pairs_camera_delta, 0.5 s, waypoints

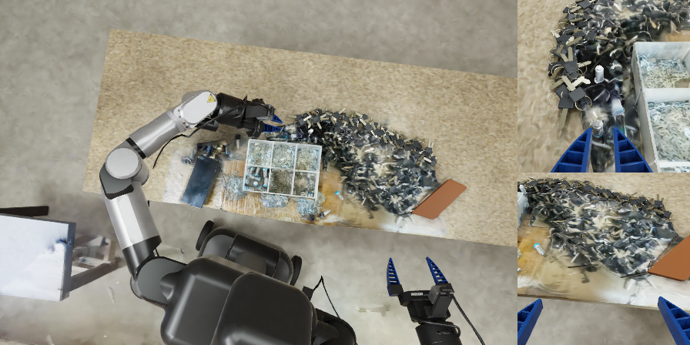R 430 258 843, -3 -77 63, 100 -2 2, 102. L 63 -155 971, 83 15 53, -10 99 -12, 18. Camera 1034, 0 -8 -100

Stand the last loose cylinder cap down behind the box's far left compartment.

L: position x=-41 y=+13 z=-12 rotation rx=-3.9 ry=-19.0 rz=-21.0 grip=-1
